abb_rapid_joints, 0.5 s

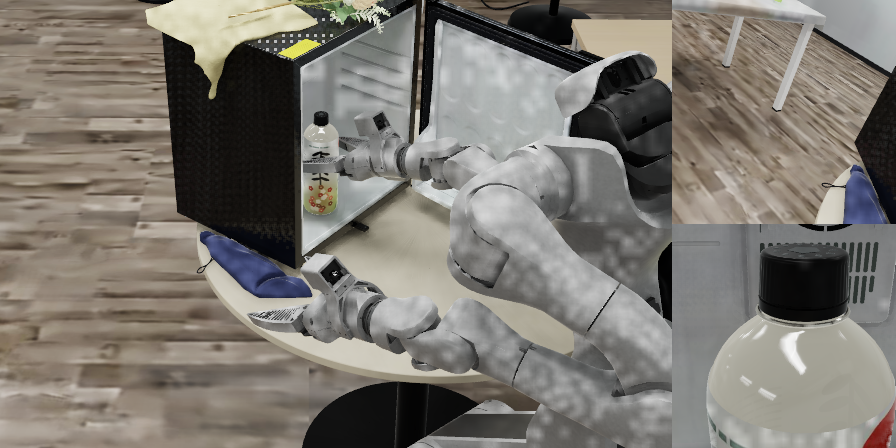R joints -53 2 -3 -77 -4 -23 8, 795 -131 178, 93 18 -33, 20 -98 0, 117. L joints 141 -18 -10 -168 -17 31 -11, 352 270 294, 93 2 -37, 15 -94 30, 119. Camera -755 1019 1363, 65 -50 -58, -61 -79 0
T_ROB_R: MoveAbsJ [-53.0,2.4,-3.4,-76.5,-3.9,-22.7,8.0], vmax, fine, tool0;
T_ROB_R: g_MoveTo 117.4;
T_ROB_L: MoveAbsJ [141.3,-18.3,-10.2,-167.6,-17.2,30.9,-10.8], vmax, fine, tool0;
T_ROB_L: g_MoveTo 118.9;

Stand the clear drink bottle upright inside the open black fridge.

T_ROB_R: MoveAbsJ [-63.3,1.2,-3.3,-100.1,-4.1,-36.0,9.6], vmax, fine, tool0;
T_ROB_R: g_MoveTo 119.9;
